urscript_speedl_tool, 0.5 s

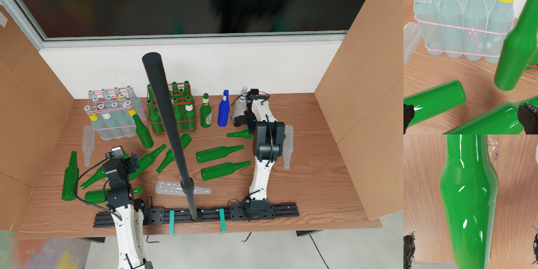R 265 898 638, 13 98 14, -10 -13 99, 90. L -359 796 400, -31 43 85, 94 1 34, 90. Camera 1008, -1 84 55, 100 1 0

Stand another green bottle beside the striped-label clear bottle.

speedl(in_tool([0.000, 0.002, 0.093, 0.00, 0.00, 0.00]), a=5) # right
rq_move(5) # right
speedl(in_tool([0.000, 0.000, 0.000, 0.00, 0.00, 0.00]), a=5) # left
rq_move(3) # left
